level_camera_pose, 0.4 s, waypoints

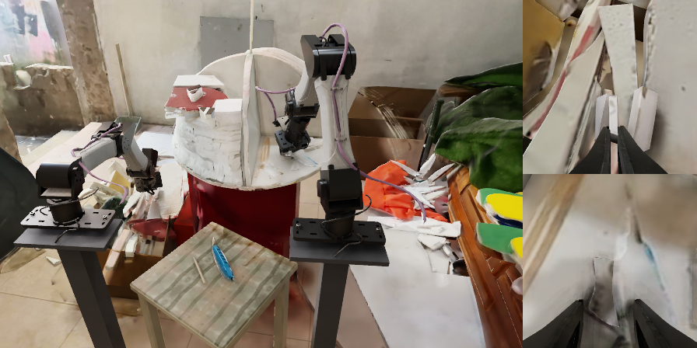R 87 578 1101, -15 85 50, 92 -6 38, 36. L -471 843 1288, -25 71 66, 94 1 35, 4. Camera 1158, 0 52 85, 100 0 0
R522645525485585550592494538036 L382711572475571566594501535004

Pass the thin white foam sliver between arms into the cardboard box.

R521645525484585551592494539037 L382711572475571566594501535000
